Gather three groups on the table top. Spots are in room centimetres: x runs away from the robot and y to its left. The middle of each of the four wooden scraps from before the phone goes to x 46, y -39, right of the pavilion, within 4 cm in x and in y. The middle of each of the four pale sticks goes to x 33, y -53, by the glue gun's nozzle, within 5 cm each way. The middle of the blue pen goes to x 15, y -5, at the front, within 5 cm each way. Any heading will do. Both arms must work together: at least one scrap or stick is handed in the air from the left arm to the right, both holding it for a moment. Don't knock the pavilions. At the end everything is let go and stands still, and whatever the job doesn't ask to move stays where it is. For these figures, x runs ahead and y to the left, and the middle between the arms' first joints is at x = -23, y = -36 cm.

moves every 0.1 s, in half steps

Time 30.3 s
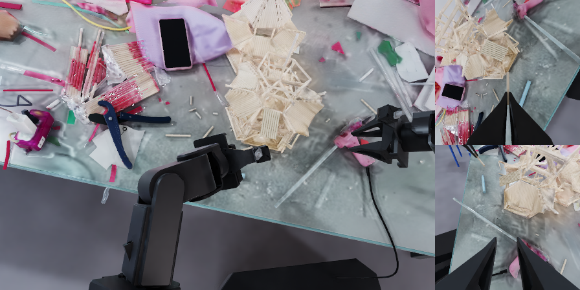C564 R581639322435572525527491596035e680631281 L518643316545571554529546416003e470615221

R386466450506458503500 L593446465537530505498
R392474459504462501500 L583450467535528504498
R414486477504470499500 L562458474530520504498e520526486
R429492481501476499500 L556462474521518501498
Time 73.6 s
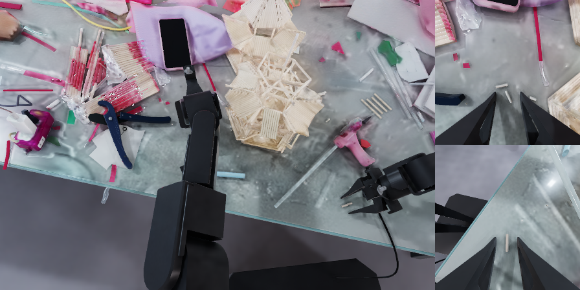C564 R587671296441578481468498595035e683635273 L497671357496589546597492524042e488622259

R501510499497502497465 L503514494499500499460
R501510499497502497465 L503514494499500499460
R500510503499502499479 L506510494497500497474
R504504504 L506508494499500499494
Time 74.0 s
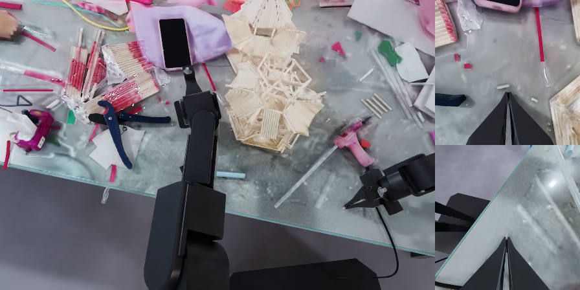C564 R587671295441578480466498594003e683635273 L496671357495589546597492525003e488622259

R506504503 L504508496
R506504500 L504506496
R506504500 L504508496
R506486500 L504488493
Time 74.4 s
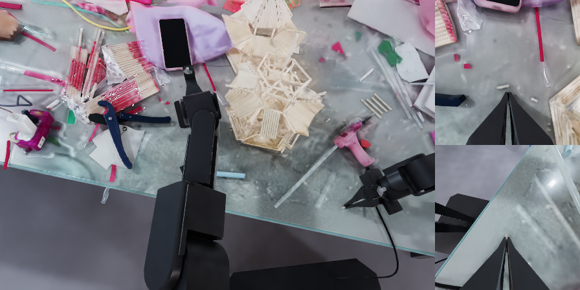C564 R587671295441579481468499595003e683635273 L496671357495589545597492525003e488622258

R504470501 L506470491
R511438503 L510434473
R523410505 L508398457504504501498
R546402542509506503498 L511386435513524504498
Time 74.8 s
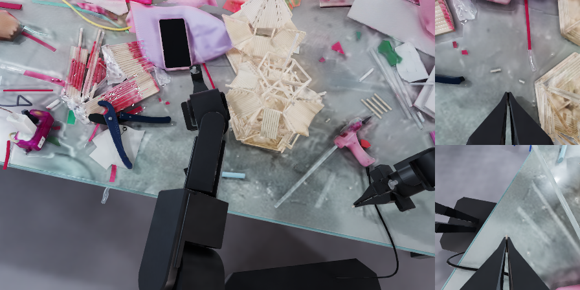C564 R590661295441578478470503595003e686632275 L502662350500591542597490522003e485621254

R559408563509514503498 L508388421518540507498
R552438593506532503498 L512418408517550508498
R531456617507544504498 L522438412517554505498
R515470624506548506498 L526450416517554505498
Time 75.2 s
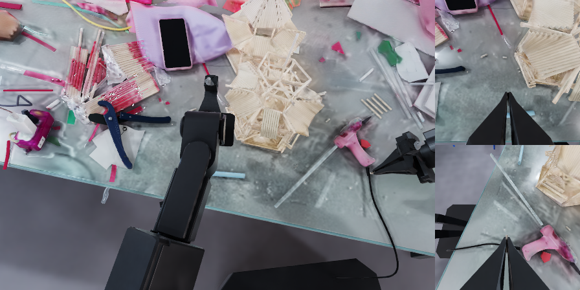C564 R598651313437578495493501600003e692626278 L508651333516587547598490485003e473615237

R515478630503552506498 L528454418516554504498
R510480630501552507498 L547460418513554504498
R507482630503552506498 L564468417513554507498
R501484630503552506498 L594478424510550504498
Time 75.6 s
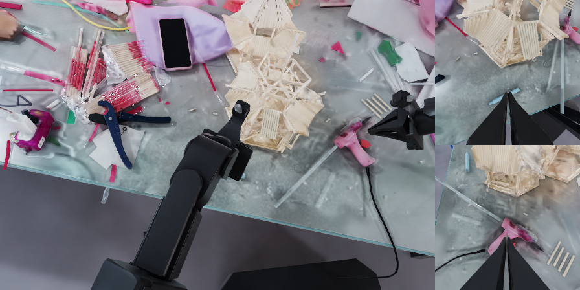C564 R599650335438577517527500596003e689627279 L517647319531584545587493452003e467609227

R496486627504550507498 L608488430507546504498
R490492627504550507498 L621496437504544504498
R488496626501550507498 L628502441503540503498
R484498625501550507498 L640500446506540500498
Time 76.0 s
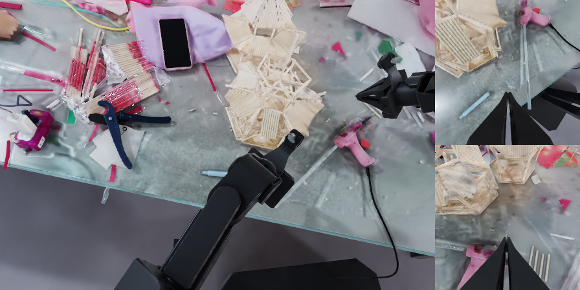C564 R597651360446574541560499580003e677629285 L538650306540585535571495430003e469613229

R486500626503550506498 L634494449507540501498
R481510622503548506498 L628490455508540500498
R481518619501546504498 L628490455508538500498
R482544592497532503498 L625498455508538500498
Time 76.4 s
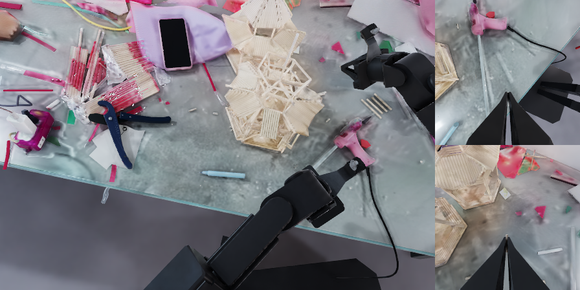C564 R592653387462569562585499553003e658626295 L567654294547586522548497412003e482626238

R487562571497518500498 L627500454508538497498
R502570544494510497498 L603522472506526500498
R507564527493506496498 L585544488506518500498e553526541
R506542517 L548560505503508503498e531512528
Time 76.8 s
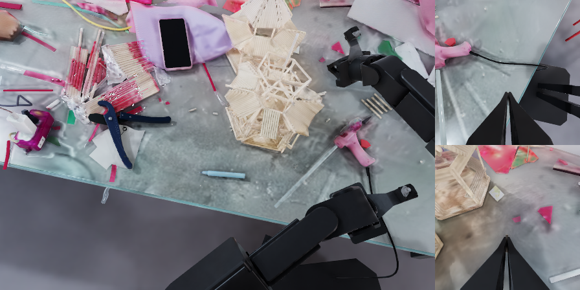C564 R590666395466570563588500547003e649621300 L589660287552584516531499405003e494634246

R502526513 L519564515
R502512510 L503548520
R503506508 L500538511
R503500508 L496526507
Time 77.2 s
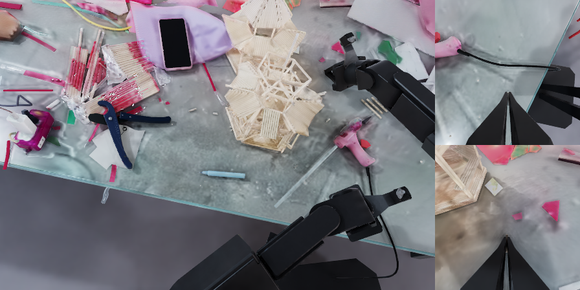C564 R591671395467571562589500547003e647620301 L591669290551584517531500405003e497636247

R500498508 L494522503
R499494507 L496512501
R500494506 L496506501
R501494504 L494502503
